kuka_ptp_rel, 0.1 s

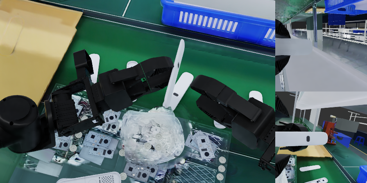R joints -85 -64 96 -127 -152 0 0, 461 1 284, 45 87 -19, 14 -28 -95, 72. L joints -47 61 -67 -110 149 9 -24, 507 63 265, 55 -80 23, -14 19 97, 35. Camera 145 22 762, 50 15 -85, 29 -96 0

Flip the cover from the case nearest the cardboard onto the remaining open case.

R: PTP_REL {A1 0.32, A2 -0.36, A3 0.05, A4 -0.49, A5 0.54, A6 -0.59, A7 0.56}
R: GRIP(73.6)
L: PTP_REL {A1 0.17, A2 0.04, A3 0.03, A4 -0.25, A5 -0.05, A6 -0.06, A7 -0.40}
L: GRIP(24.7)
